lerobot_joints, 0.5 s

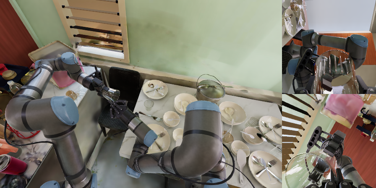R joints -18 -116 -122 65 65 147, 424 135 314, 68 73 9, -61 63 -49, 4. L joints -79 -121 -69 -169 46 89, 469 149 332, -55 -84 0, 0 0 100, 64. Camera -42 -29 953, 63 -1 -78, -1 -100 1
{"right_j1.pos": -17.7, "right_j2.pos": -116.0, "right_j3.pos": -121.6, "right_j4.pos": 65.2, "right_j5.pos": 64.7, "right_j6.pos": 147.2, "right_grip.pos": 4, "left_j1.pos": -79.1, "left_j2.pos": -120.7, "left_j3.pos": -69.0, "left_j4.pos": -169.1, "left_j5.pos": 45.8, "left_j6.pos": 88.9, "left_grip.pos": 73}

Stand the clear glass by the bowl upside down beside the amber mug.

{"right_j1.pos": -18.6, "right_j2.pos": -110.6, "right_j3.pos": -129.2, "right_j4.pos": 63.3, "right_j5.pos": 67.9, "right_j6.pos": 146.2, "right_grip.pos": 34, "left_j1.pos": -75.6, "left_j2.pos": -123.3, "left_j3.pos": -62.5, "left_j4.pos": -167.2, "left_j5.pos": 49.7, "left_j6.pos": 85.3, "left_grip.pos": 26}
